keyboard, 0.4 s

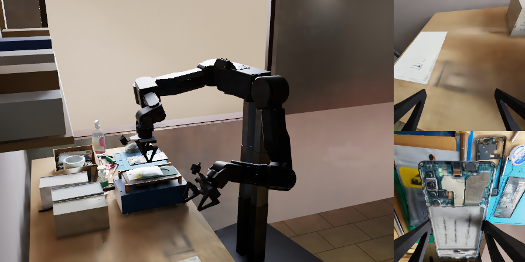R -207 683 1560, 1 100 3, -38 -2 92, 73. L -16 740 1275, -65 51 -56, -56 17 81, 99. Base. Camera 853, 0 34 94, 100 0 0

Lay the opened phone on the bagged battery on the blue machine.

R> d2 r2 s40 k1 e5 j1 x13
